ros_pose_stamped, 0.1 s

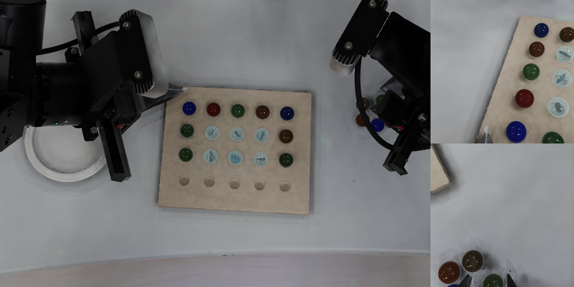R 414 -163 18, 22 37 -90, 85 -52 0, 22. L 430 51 17, 21 -82 -53, -97 -24 -1, 0. Camera 162 6 691, 30 0 -95, -3 -100 -1
right_pose: {position: {x: 0.4141, y: -0.1627, z: 0.0184}, orientation: {x: -0.852, y: -0.476, z: -0.190, w: 0.109}}
right_gripper: {position: 0.0224}
left_pose: {position: {x: 0.4295, y: 0.0505, z: 0.0168}, orientation: {x: 0.686, y: -0.543, z: 0.385, w: 0.294}}
left_gripper: {position: 0.0000}

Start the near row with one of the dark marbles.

right_pose: {position: {x: 0.4160, y: -0.1638, z: 0.0165}, orientation: {x: -0.856, y: -0.470, z: -0.189, w: 0.104}}
right_gripper: {position: 0.0215}
left_pose: {position: {x: 0.4293, y: 0.0514, z: 0.0140}, orientation: {x: 0.693, y: -0.541, z: 0.379, w: 0.290}}
